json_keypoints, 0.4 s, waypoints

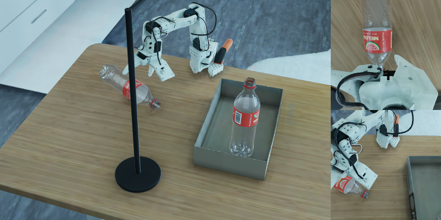R 185 -142 91, 7 -9 -99, -86 50 -11, 100. Camera 1305 264 946, -73 -23 -64, -29 96 -1
{"arm": {"points": [176.4, -131.1, 209.7, 236.7, -171.7, 97.0, 133.7, -111.9, 84.0]}}

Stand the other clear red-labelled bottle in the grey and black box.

{"arm": {"points": [170.3, -147.9, 208.8, 227.4, -185.0, 93.1, 122.3, -127.6, 85.1]}}
